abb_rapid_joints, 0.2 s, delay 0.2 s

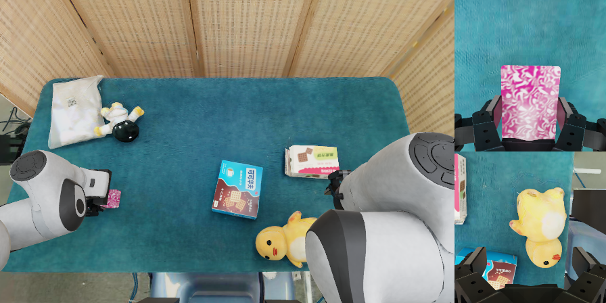R joints 1 -41 1 -153 -1 112 45, 327 -247 301, -2 -3 -100, -100 -3 2, 85. L joints 7 6 10 -153 -2 159 62, 401 374 60, 1 0 -100, -100 -3 -1, 53. Camera 240 -20 876, 37 1 -93, 2 -100 0
T_ROB_R: MoveAbsJ [0.7,-40.5,0.9,-153.2,-0.9,111.6,44.6], vmax, fine, tool0;
T_ROB_R: g_MoveTo 85.0;
T_ROB_L: MoveAbsJ [7.0,5.9,9.7,-153.0,-2.3,159.3,62.3], vmax, fine, tool0;
T_ROB_L: g_MoveTo 53.5;

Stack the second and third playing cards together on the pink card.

T_ROB_L: MoveAbsJ [8.4,12.0,8.7,-149.8,-6.1,161.0,67.8], vmax, fine, tool0;
